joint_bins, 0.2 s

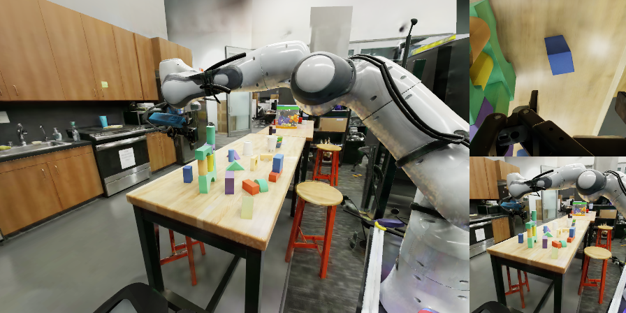R joints -3 45 20 -54 -29 105 88, 797 53 171, 17 -19 -97, 94 31 10, 77. Camera 146 496 373, 60 -74 -31, -77 -63 0

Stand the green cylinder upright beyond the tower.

115 116 136 122 151 122 133 225
